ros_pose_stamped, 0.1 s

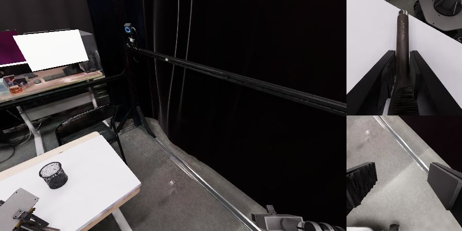R 609 -394 -76, 51 2 -86, 1 -100 -2, 72. L 527 531 22, -11 -63 -77, -98 18 -1, 19. Base. Camera 251 4 743, 82 1 -57, 1 -100 -1
right_pose: {position: {x: 0.6094, y: -0.3940, z: -0.0763}, orientation: {x: -0.965, y: -0.001, z: -0.262, w: 0.012}}
right_gripper: {position: 0.0720}
left_pose: {position: {x: 0.5270, y: 0.5307, z: 0.0219}, orientation: {x: 0.601, y: -0.724, z: 0.221, w: 0.259}}
left_gripper: {position: 0.0185}
base: {forward: 0.0000, left: 0.0000, turn_left: 0.000}

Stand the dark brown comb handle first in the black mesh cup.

right_pose: {position: {x: 0.6094, y: -0.3942, z: -0.0762}, orientation: {x: -0.965, y: -0.001, z: -0.262, w: 0.012}}
left_pose: {position: {x: 0.5292, y: 0.5280, z: 0.0445}, orientation: {x: 0.604, y: -0.733, z: 0.203, w: 0.239}}
left_gripper: {position: 0.0000}
base: {forward: -0.0001, left: 0.0000, turn_left: 0.000}
